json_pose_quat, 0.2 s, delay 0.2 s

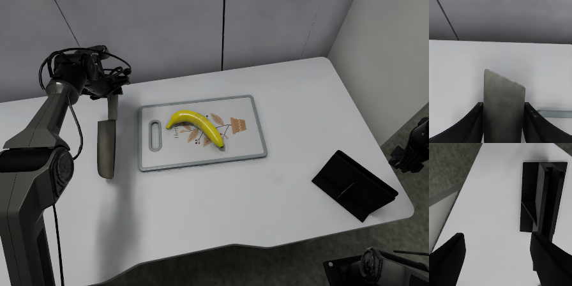R 208 -422 195, 16 -17 -97, -53 82 -23, 59. L 586 223 87, 45 -11 -89, 1 -99 13, 35. Camera 14 22 700, 49 -9 -87, -17 -98 0
{"right": {"position": [0.208, -0.422, 0.195], "rotation": [0.052, -0.283, 0.952, -0.103], "gripper": 0.059}, "left": {"position": [0.586, 0.223, 0.087], "rotation": [0.060, 0.971, 0.020, 0.230], "gripper": 0.035}}

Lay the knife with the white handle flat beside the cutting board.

{"right": {"rotation": [0.052, -0.285, 0.952, -0.104], "gripper": 0.060}, "left": {"position": [0.586, 0.272, 0.072], "rotation": [0.016, 0.981, 0.001, 0.195], "gripper": 0.000}}
